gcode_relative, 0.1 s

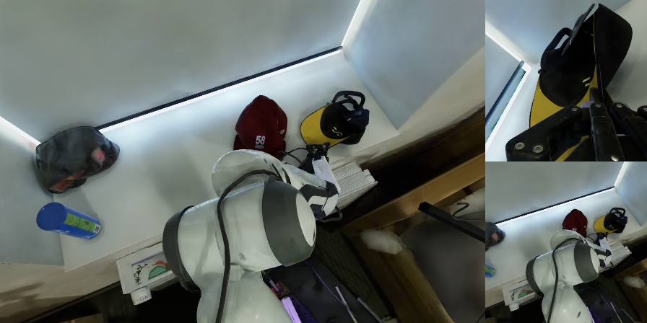R 352 -566 48, 21 -96 -20, -72 -1 -69, 3. Camera 224 -66 900, 30 -26 -92, -66 -75 0

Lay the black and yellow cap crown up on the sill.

G91 G1 X-3.1 Y1.2 Z18.9 A0.0 B0.0 C0.0 S0.0
